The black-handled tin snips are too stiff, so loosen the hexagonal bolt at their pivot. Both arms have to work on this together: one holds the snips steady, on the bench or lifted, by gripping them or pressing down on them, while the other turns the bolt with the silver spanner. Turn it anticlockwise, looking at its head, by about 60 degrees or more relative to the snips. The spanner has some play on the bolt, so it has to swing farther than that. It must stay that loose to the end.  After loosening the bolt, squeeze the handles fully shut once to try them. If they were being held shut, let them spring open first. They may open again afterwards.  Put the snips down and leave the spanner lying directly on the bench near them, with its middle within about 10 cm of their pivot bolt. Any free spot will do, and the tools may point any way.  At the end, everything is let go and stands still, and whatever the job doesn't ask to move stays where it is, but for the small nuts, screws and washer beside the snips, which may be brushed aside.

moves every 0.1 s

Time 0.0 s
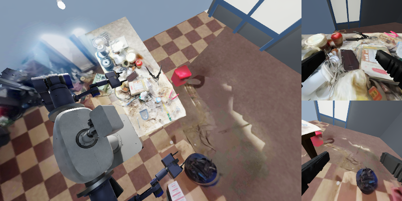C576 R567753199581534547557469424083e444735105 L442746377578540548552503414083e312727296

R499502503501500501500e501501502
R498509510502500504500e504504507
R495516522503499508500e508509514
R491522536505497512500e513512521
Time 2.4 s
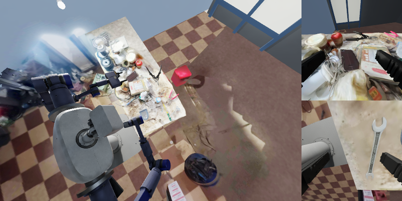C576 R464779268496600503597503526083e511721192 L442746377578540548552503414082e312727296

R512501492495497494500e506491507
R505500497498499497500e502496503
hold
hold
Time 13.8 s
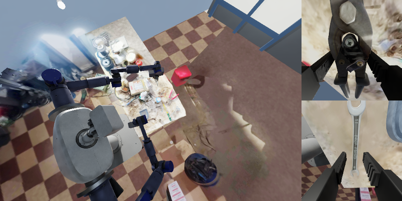C576 R474782267499600500597501525026e516719191 L519784393502600506401503485050e436701360

R501503499
R501504499
R501504500
R500504500
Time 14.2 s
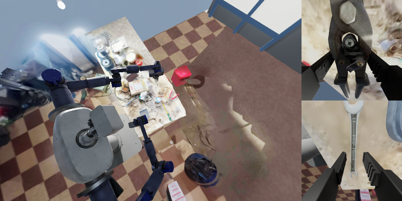C576 R475783267500600500597500525026e516719191 L519784393502600506401503485050e436701360

R500504500
R500504500
R500504500
R500503500
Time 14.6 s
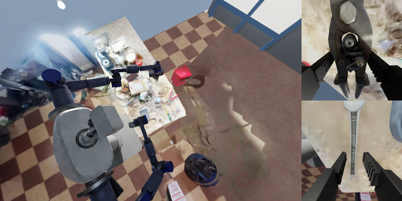C576 R475785267500600500597500525026e516719190 L519784393502600506401503485050e436701360

R500503500
R500503500
R500502500
R500502500
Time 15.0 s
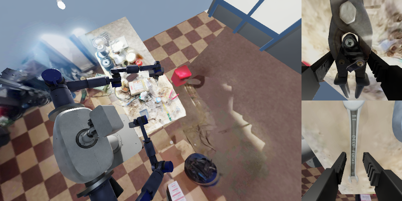C576 R475786267500600500597500525026e516719190 L519784393502600506401503485050e436701360

R500503500
R500500500
R500500500
R500501499
R500499500
R501498500
hold
R499492499
R497484498
R498490499
hold
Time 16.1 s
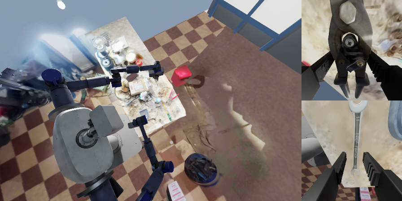C576 R474782266499600500597501526026e516719190 L519784393502600506401503485050e436701360

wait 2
R500502500
R501503501
R501503501
R501503500
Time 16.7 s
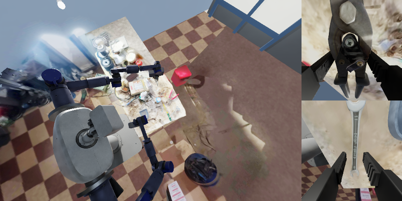C576 R475783266499600500597501525026e516719190 L519784393502600506401503485050e436701360

R501504500
R501504501
R500504500
R500504500
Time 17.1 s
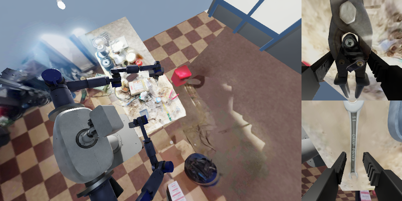C576 R475784267500600500597500525026e516719190 L519784393502600506401503485050e436701360

R500504500
R500503500
R500503500
R500503500
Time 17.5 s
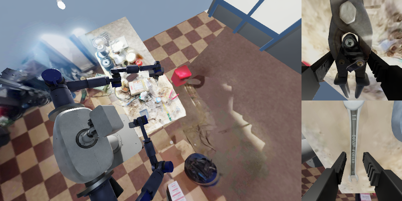C576 R475785267500600500597500525026e516719190 L519784393502600506401503485050e436701360

R500502500
R500502500
R500503500
R500500500
R500500500
R500501499
R500499500
R500498500
hold
R499492499
R498484500
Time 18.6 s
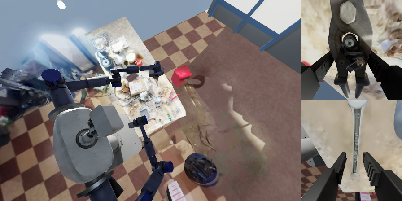C576 R474784266499600500597501526026e516719190 L519784393502600506401503485050e436701360

R499490500
R500498500
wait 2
R500501500
R500503500
R500503500
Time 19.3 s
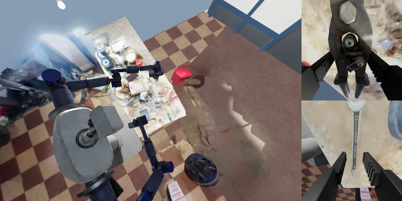C576 R475782266500600500597501525026e516719190 L519784393502600506401503485050e436701360

R501503501
R501504501
R500504500
R500504500
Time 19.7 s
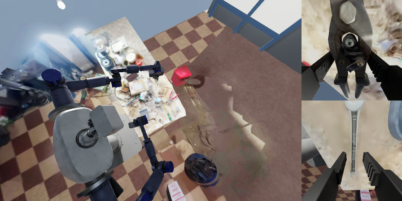C576 R475784267500600500597500525026e516719190 L519784393502600506401503485050e436701360

R500503500
R500503500
R500504500
R500504500
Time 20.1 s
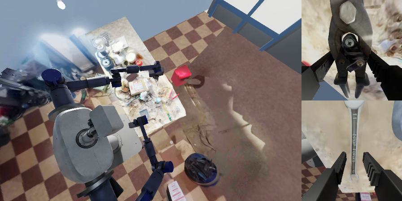C576 R475785267500600500597500525026e516719190 L519784393502600506401503485050e436701360

R500503500
R500502500
R500502500
R500500500
R500500500
R500500500
R500499500
hold
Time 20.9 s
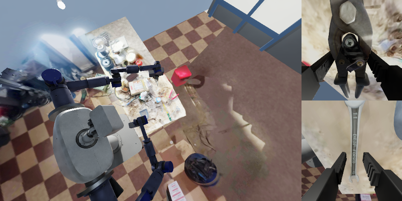C576 R475786267500600500597500525026e516719190 L519784393502600506401503485050e436701360

R500500500500500500474
R500500500500500500474
R500500499500500500487
R500499500500500500491
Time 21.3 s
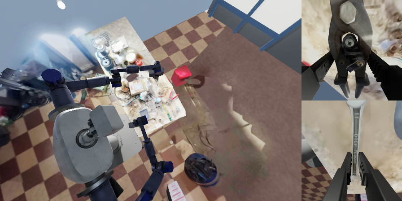C576 R475786267500600500597500525010e517719189 L519784393502600506401503485050e436701360

R500500500500500500491
R500500500500500500491
R500499500
R500498500
R505490491500496500491
R510482482500492500491
R513482477500490500491
R514483476500489500491
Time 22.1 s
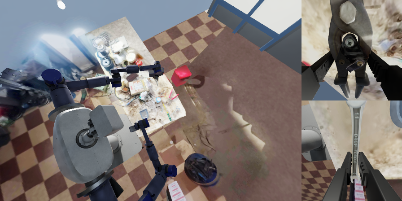C576 R478779259499600500593501537010e523717184 L519784393502600506401503485050e436701360

R515483475500490500491
R514483475500490500491
R514483475500489499491
R514483476500489499491
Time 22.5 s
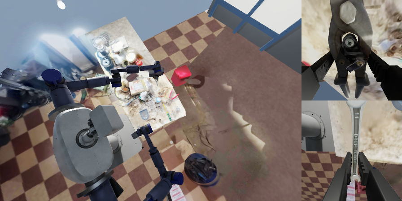C576 R484771248499600500585500552010e531713177 L519784393502600506401503485050e436701360

R509491486500495500491
R503498497
hold
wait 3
L500495500
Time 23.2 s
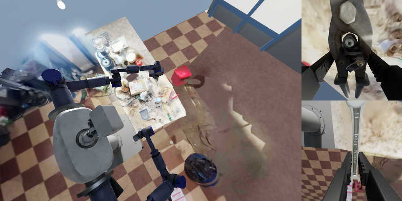C576 R486770245500600500584500554010e534711174 L519784393502600506401503486050e435701361

L500490500
L496478492500497500490
L492468483500494500490
L488473477500489500490
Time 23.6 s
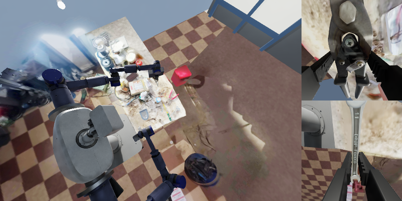C576 R486770245500600500584500555010e534711174 L517774387502600506402503478050e431705363

L485478474500484500490
L486481473500483500490
L486482473500484501490
L487481474500484501490
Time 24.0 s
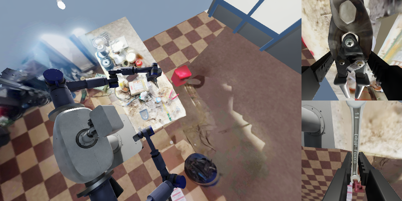C576 R486770245500600500584500555010e534711174 L511765376500600506412502453050e427711362

L487481474500483500490
L487482473500483500490
L487482473500483500490
L487481474500483500490
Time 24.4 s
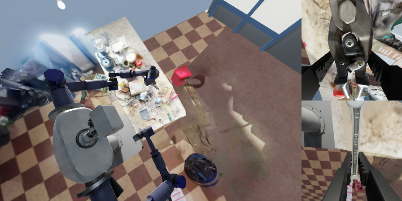C576 R486770245500600500584500555010e534711174 L506757364498600506428503431050e426715358

L487481473500483500490
L488481473500483500490
L488481473500483500490
L488481473500483500490
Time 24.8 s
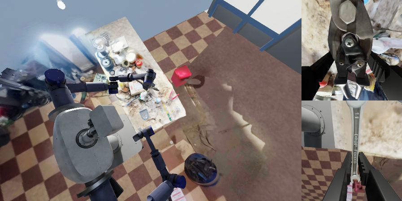C576 R486770245500600500584500555010e534711174 L501749354497600506446503416050e427717352

L488481473499484500490
L493489485499492500490e501501496
L499498496e499499504
hold
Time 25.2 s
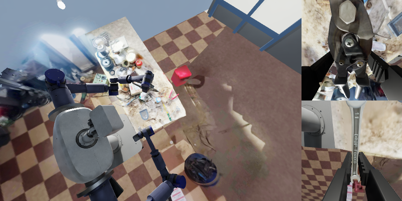C576 R486770245500600500584500555010e534711174 L497744347496600504458502409050e428718348

hold
hold
L501501496501499499490e499501500
L502504486502499498490e497502499
L503510472503499497490e496504499
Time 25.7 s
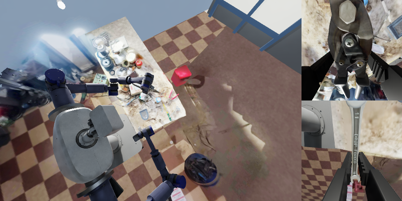C576 R486770245500600500584500555010e534711174 L499745343499600507460506408050e427719348

L501517458504499496490e494505498
L496524445504500496490e492507497
L487532433502501497490e491508496
L476538425e490509495
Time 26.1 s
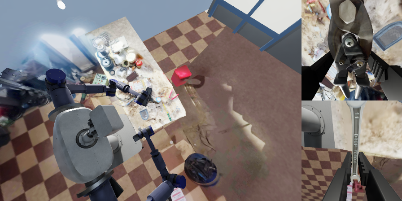C576 R486770245500600500584500555010e534711174 L495756317504599511462512408050e424722347

L463543422499502501490e490510494
L453544425497502502490e489510494
L446542433496502504490e489509495
L446536445497502505490e492508494
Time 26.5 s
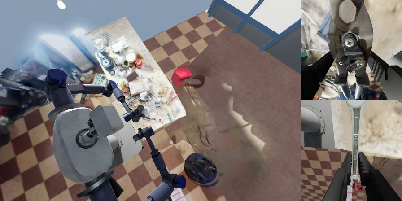C576 R486770245500600500584500555010e534711174 L478773289501600506460506409050e420725344

L455527460498501505490e494506495
L472516478499501504490e496504497
L489505493e498501499
L498501498
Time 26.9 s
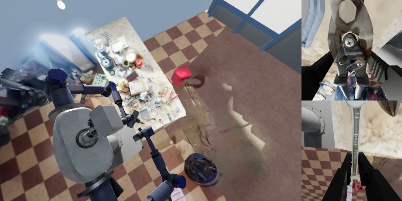C576 R486770245500600500584500555010e534711174 L464780278496600505459503409050e418727343

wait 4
L500501500
L500503500
L500504500
L500504500
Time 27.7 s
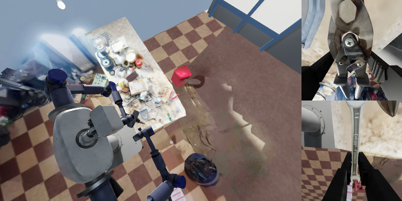C576 R486770245500600500584500555010e534711174 L465781278496600505459503409050e418727343

L500503500
L500503501
L500503500
L500504500
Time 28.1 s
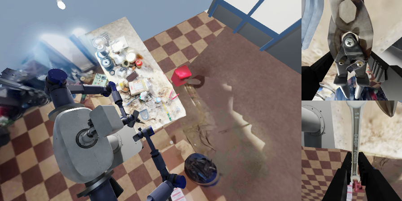C576 R486770245500600500584500555010e534711174 L465782278496600505459503409050e418727343

L499504500
L500502500
L500503500
L500504500
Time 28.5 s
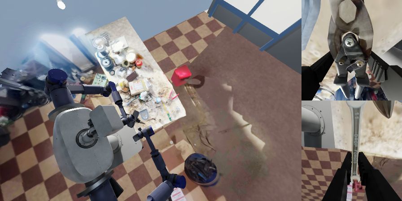C576 R486770245500600500584500555010e534711174 L465784278496600505459503409050e417727343

L500504500
L500504500
L500503500
L500500500
L500500500
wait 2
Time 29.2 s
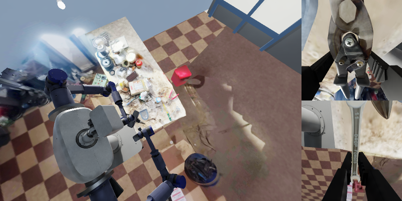C576 R486770245500600500584500555010e533711174 L465784278496600505459503409050e417727343

R497502500500503499491 L500500500500500500533
R495504501500506499491 L500500500500500500533
R495505502500507499491 L500500500500500500526
R495505501501507499491 L500500500500500500509
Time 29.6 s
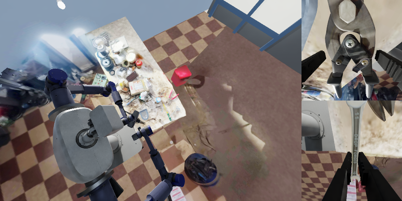C576 R484771246501600501588499547010e532713175 L465784278496600505459503409081e417728343

R495504501501507499491
R495505501500507499491
R495505502500507499491 L501500500497500493500
R495504501500507498491 L502500499493500486500
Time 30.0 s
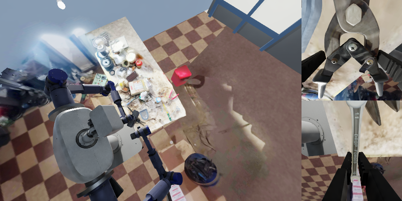C576 R482773247503600501593497537010e529715176 L466784278504600501459503409081e414729346

R495504501501507498491 L501499499492500485500
R495504502501507499491 L501500501493500485500
R496504501500507499491 L501500501493500484500
R496503501500507499491 L502500500492500484500
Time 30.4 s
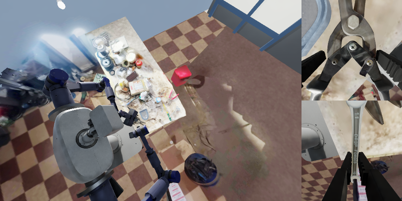C576 R480775248505600501596495526010e526718177 L467784277528595490459502409081e400732356

R496503501501507499491 L501501502493500485500
R496504501501507499491 L500500501493501485500
R496504501500507499491 L501500500492501485500
R496503501500507499491 L501500500493500484500
